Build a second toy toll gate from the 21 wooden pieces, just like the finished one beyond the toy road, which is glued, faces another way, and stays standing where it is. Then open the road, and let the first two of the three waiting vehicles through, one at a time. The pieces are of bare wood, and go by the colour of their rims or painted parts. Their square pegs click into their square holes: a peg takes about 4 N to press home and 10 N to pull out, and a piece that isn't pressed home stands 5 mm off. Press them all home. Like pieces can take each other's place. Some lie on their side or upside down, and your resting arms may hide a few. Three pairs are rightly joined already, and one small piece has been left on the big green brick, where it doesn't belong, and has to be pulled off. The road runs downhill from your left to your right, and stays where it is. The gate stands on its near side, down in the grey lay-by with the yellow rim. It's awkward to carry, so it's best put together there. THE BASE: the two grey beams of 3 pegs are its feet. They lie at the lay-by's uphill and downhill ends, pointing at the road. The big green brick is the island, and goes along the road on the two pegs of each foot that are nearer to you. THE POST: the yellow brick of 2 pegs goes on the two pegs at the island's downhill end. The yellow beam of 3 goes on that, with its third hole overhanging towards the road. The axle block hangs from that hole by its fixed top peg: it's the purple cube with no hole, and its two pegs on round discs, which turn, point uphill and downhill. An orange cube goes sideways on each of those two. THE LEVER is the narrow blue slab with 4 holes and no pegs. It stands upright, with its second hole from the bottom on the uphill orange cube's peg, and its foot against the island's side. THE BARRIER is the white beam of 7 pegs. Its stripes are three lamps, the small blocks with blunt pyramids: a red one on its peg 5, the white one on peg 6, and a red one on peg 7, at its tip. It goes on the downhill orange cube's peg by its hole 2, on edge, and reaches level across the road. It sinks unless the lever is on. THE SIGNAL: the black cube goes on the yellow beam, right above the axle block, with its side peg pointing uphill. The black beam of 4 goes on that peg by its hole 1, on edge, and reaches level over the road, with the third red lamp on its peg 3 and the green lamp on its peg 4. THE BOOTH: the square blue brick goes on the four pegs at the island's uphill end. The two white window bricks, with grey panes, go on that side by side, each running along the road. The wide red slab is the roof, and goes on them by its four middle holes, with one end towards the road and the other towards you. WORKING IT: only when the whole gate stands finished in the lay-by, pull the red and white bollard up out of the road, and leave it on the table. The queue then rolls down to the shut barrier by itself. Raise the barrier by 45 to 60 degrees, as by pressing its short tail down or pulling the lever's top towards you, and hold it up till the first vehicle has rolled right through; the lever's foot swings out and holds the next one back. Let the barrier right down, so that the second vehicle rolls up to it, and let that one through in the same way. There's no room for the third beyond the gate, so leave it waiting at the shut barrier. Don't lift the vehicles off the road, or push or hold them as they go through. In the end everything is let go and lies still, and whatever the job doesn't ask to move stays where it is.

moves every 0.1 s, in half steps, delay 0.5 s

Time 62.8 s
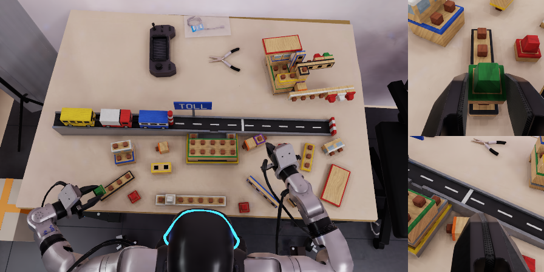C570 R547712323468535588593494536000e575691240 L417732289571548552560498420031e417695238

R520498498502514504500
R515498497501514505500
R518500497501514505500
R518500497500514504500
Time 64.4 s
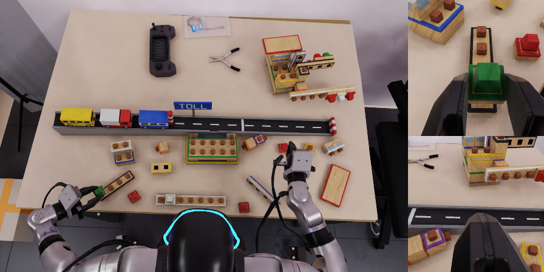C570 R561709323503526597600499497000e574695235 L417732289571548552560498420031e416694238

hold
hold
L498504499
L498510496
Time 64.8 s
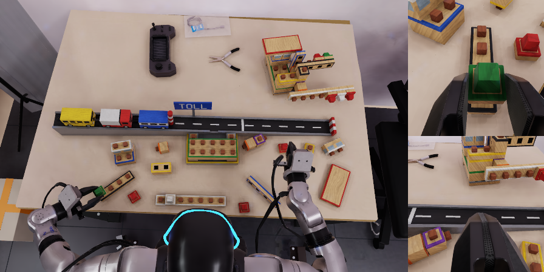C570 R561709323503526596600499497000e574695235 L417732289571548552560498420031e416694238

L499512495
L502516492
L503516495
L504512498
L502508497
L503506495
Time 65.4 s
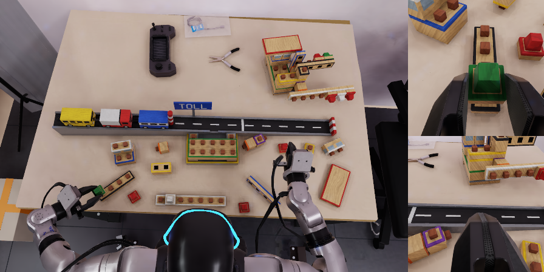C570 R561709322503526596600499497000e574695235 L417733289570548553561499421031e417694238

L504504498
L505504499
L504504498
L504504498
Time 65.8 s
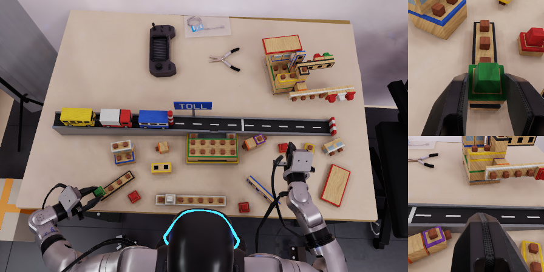C570 R561709322503526596600499497000e574695235 L416734289570548553561499421031e417696239

hold
hold
hold
hold
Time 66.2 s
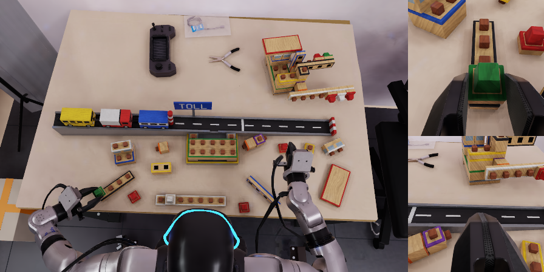C570 R561709322503526596600499497000e574695235 L417734289570548553561498421031e417696239

hold
L503502499500502500490
L503504499
L503508499
L500510500
L500512500
L499514497
L498512499
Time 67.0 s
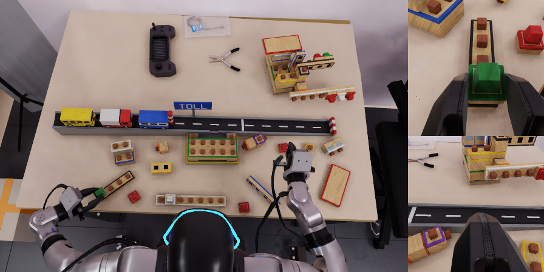C570 R561709322503526596600499497000e574695235 L417735289571548552560498420031e417696239

L497506501
L499506497
L500506496
L499504497
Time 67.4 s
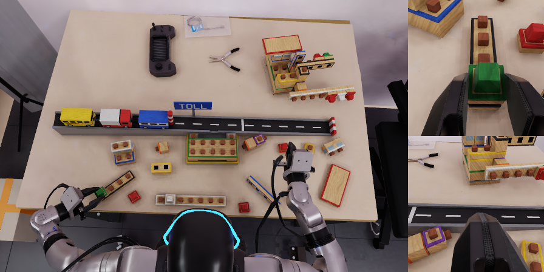C570 R561709322503526596600499497000e574695235 L417737289571548552560498420031e418698241

L499504497
L500504496
L499504497
hold
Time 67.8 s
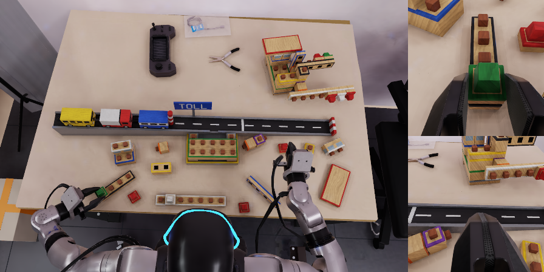C570 R561709322503526596600499497000e574695235 L417737289571548552560499420031e418699242

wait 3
L500506496496500500490
L501512494494500499490
L501512494494500499490
L502514492494500499490
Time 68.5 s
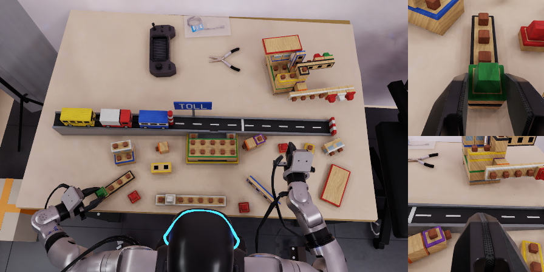C570 R561709322503526596600499497000e574695235 L417737289571548552560498420031e418699242

L503516490493500500490
L502514492494500499490
L504512493494500499490
L502512492494500499490
L504512493
L504512493494500499490
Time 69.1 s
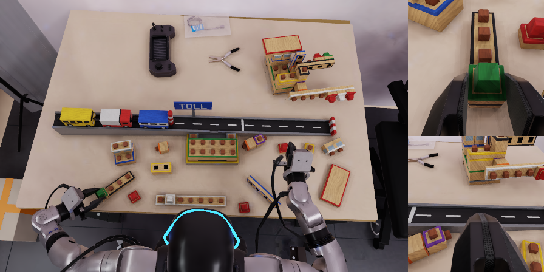C570 R561709322503526596600499497000e574695235 L417738289571548551560498420031e418699242

L504512493494500499490
L504512493494500499490
L504512493494500499490
L501504498498500499490
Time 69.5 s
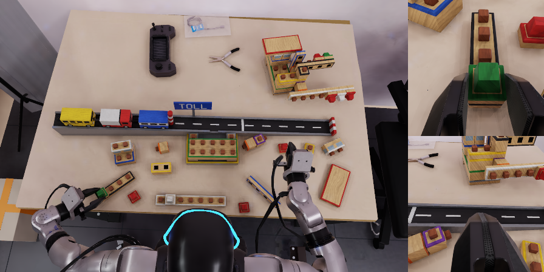C570 R561709322503526596600499497000e574695235 L417738289571549551559498419031e418699242

L498496503502500501490
L499496502502500501522
L500498500500500500522
L499498502503500499518
L500492507
L500492507
L500490507
L500492507
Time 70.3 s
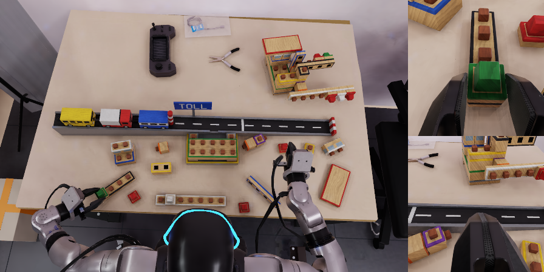C570 R561709322503526596600499497000e574695235 L417739288571550550560496420049e419699243

L499492506
L497494505
L498496503
hold
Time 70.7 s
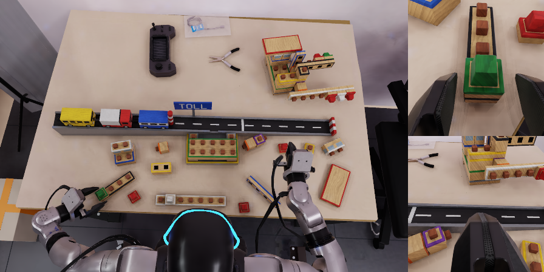C570 R561709322503526596600499497000e574695235 L417739288571550550559496419051e419699242

hold
hold
L502472497498506508500
L503444495497510514500
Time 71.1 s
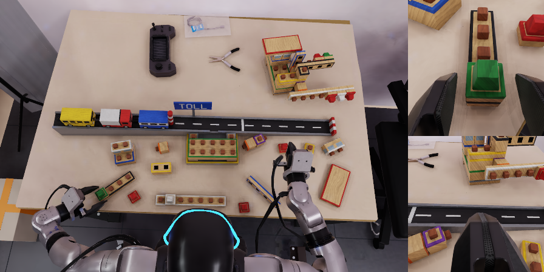C570 R561709322503526596600499497000e574695235 L417738289571548551559498420051e418699242

L538448510494520519500
L570468535495524520500
L563488531497518514500
L563500527495518518500
L564502530494516522500
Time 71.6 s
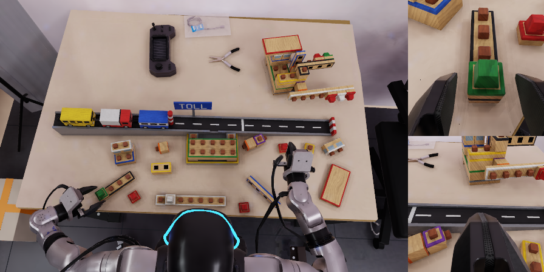C570 R561709322503526596600499497000e574695235 L415735286569555547557498418051e417694241

L558504524493518521500
L560508520491516520500
L561508526492518523500
L554508519493516521500
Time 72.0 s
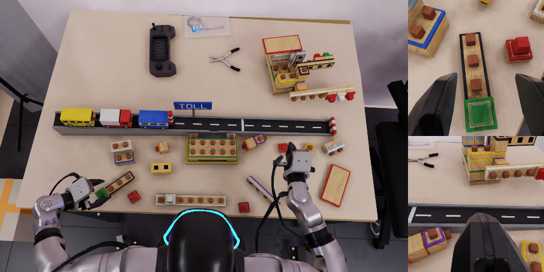C570 R561709322503526596600499497000e574695235 L425730292567564538547502412051e414682239

L553512516489516524500
L556514518486518529500
L550510517489516524500
L543520509485514526500
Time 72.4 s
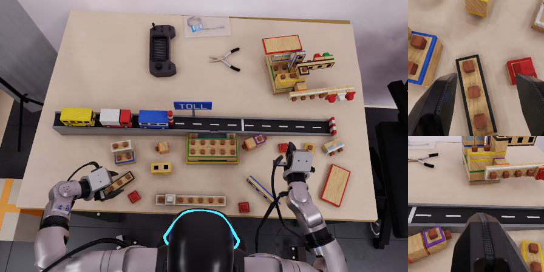C570 R561709322503526596600499497000e574695235 L436729298562574527535505407051e415678244

L542518510487514527500
L546510520492516526500
L523512508494510519500
L518508508496508516500
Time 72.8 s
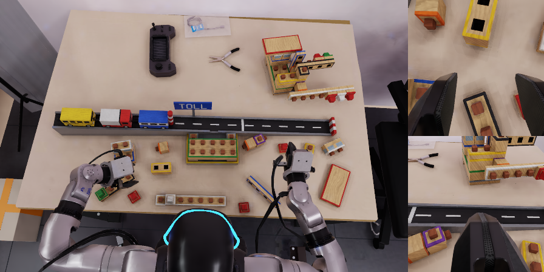C570 R561709322503526596600499497000e574695235 L447728303555581519524506403051e416680251

L523504513497508514500
L528500516499510513500
L520502514498508511500
L514500512499506509500
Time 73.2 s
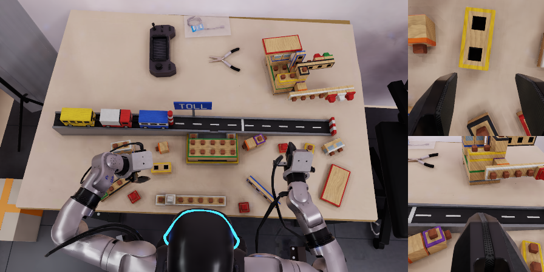C570 R561709322503526596600499497000e574695235 L455730305546588509515502401051e419685259

L515498513502504508500
L517496514502504508500
L519496515502506508500
L517496514503506506500
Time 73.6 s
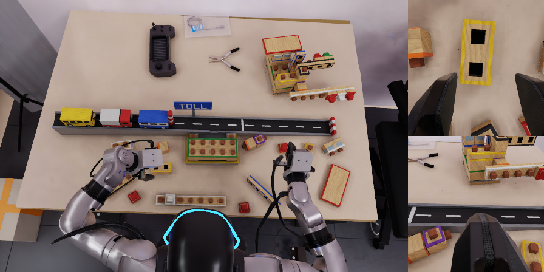C570 R561709322503526596600499497000e574695235 L459731306540592503510500400051e421686265

L509496512504504505500
L507496508
L507492508
L507492508
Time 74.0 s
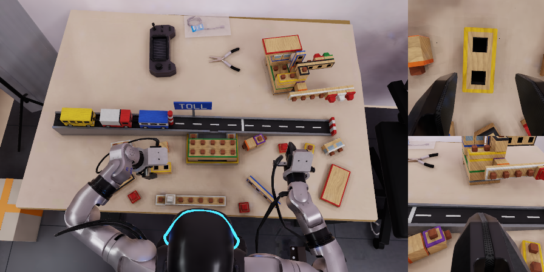C570 R561709322503526596600499497000e574695235 L461731308536593501507498400051e423687268

L508492509
L508492509
L505494507
L504496505
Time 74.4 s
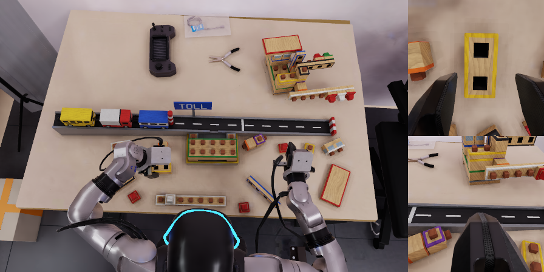C570 R561709322503526596600499497000e574695235 L461732308534594500507498400051e425687269

L502496504
L501496503
hold
hold
hold
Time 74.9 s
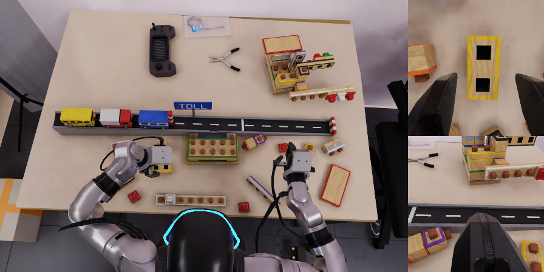C570 R561709322503526596600499497000e574695235 L462731308534594501505499400051e425687270

hold
L504520500
L506536501
L506546501
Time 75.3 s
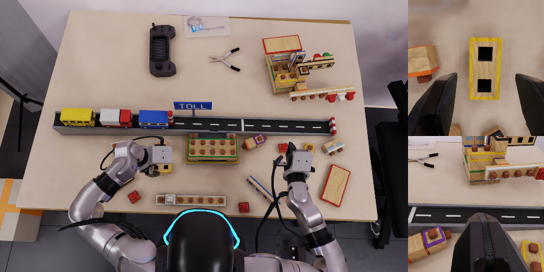C570 R561709322503526596600499497000e574695235 L462731309534594502505500400051e425688270

L502538501
L501532498
L501528498
L501528498
L501526498
L499524497
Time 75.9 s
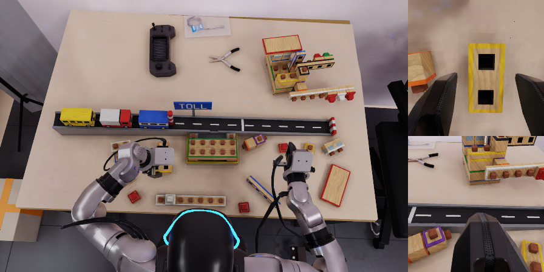C570 R561709322503526596600499497000e574695235 L464736309535594502505500400051e426690270

L500522496
L500522496
L500518496
L499514497
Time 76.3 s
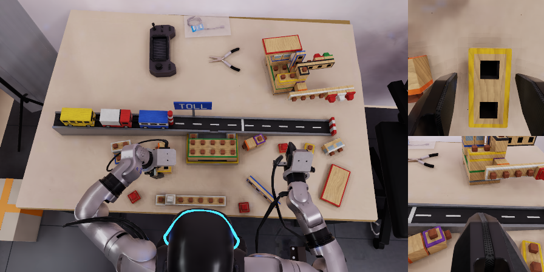C570 R561709322503526596600499497000e574695235 L465739309535594502505501400051e427692270

L498510496
L498508496497498501460
L499508495497498501460
L499508495497498501463
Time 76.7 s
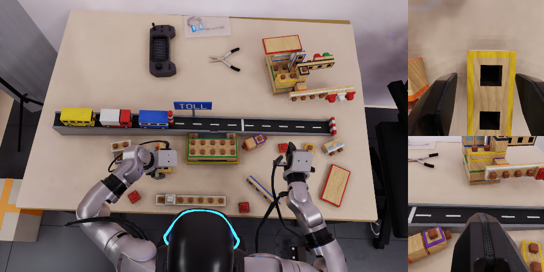C570 R561709322503526596600499497000e574695235 L465742309535594502505501400051e427693270

L498508496497498501469
L499508495497500501469
L499508495497500501469
L499508495
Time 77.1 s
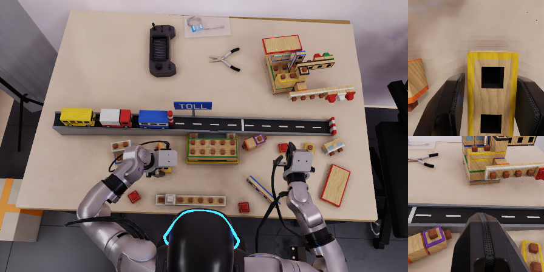C570 R561709322503526596600499497000e574695235 L465742309535594502505501400031e427693270

L498508496
L498508496
L499508495
L499508495
L498508496
L498508496
L498508496
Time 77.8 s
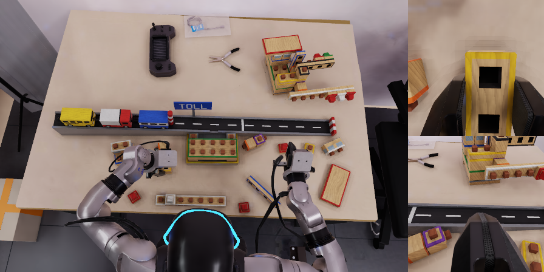C570 R561709322503526596600499497000e574695235 L465742309535594502505501400031e427693270

R487498495497490510540 L506478494503500495490
R475498488493480517540 L514448492508502486490
R475496488495480518540 L520440493509504484490
R469492487495476520540 L530438492514504476490
R462490485492472526537 L537440487518504469490
R460490482489466528522 L542440483524504463490
R460488482490466529507 L548442484525508461490
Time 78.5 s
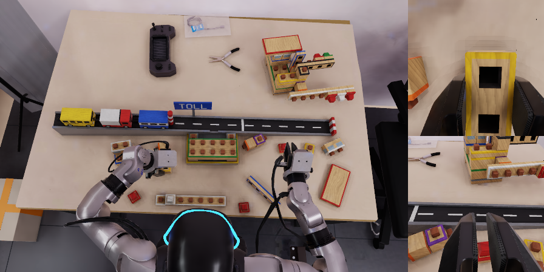C570 R560710321497529596600503502031e574694235 L465739309536593504505502400031e426693269

R461490480490468529500 L548444484525508461490
R461490480489468531500 L547444486526506459490
R461492480488468530500 L546446485527506460490
R461492480488466530500 L546444485527506460490
